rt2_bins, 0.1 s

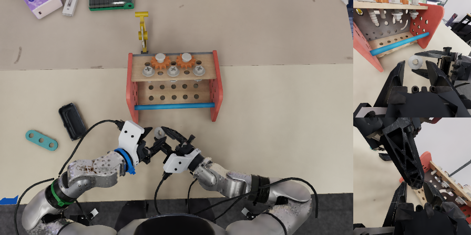R 255 25 114, 65 74 -13, 67 -48 57, 32. L 253 36 123, 59 -62 -51, -58 -77 27, 44. Camera 103 -6 847, 26 -1 -97, -2 -100 1

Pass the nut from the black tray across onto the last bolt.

0 128 128 128 130 131 122 254 126 132 134 126 127 125 114
